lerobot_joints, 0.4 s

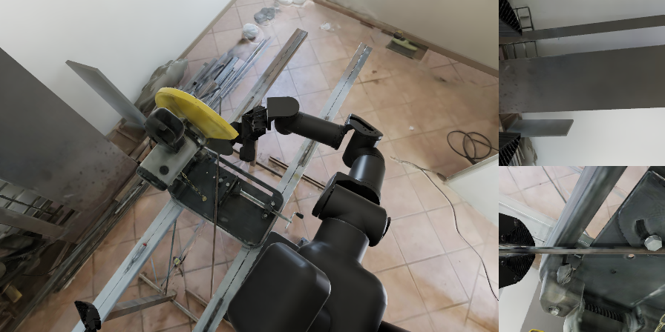R joints 1 -58 2 -97 33 -26 47, 481 -345 66, 53 36 -77, 65 40 64, 9. L joints 2 18 32 -147 21 68 -31, 482 324 292, 93 -28 -24, -29 -96 -1, 105. Camera 134 -17 1025, 19 -31 -93, -85 -53 0
{"right_j1.pos": 0.8, "right_j2.pos": -57.7, "right_j3.pos": 1.9, "right_j4.pos": -97.2, "right_j5.pos": 32.7, "right_j6.pos": -25.7, "right_j7.pos": 46.8, "right_grip.pos": 8, "left_j1.pos": 1.7, "left_j2.pos": 17.9, "left_j3.pos": 31.7, "left_j4.pos": -146.6, "left_j5.pos": 20.6, "left_j6.pos": 67.7, "left_j7.pos": -30.6, "left_grip.pos": 100}

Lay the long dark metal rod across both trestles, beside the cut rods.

{"right_j1.pos": -2.7, "right_j2.pos": -57.8, "right_j3.pos": 3.7, "right_j4.pos": -92.4, "right_j5.pos": 32.7, "right_j6.pos": -28.8, "right_j7.pos": 46.2, "right_grip.pos": 0, "left_j1.pos": 1.7, "left_j2.pos": 17.9, "left_j3.pos": 31.7, "left_j4.pos": -146.6, "left_j5.pos": 20.6, "left_j6.pos": 67.7, "left_j7.pos": -30.6, "left_grip.pos": 100}
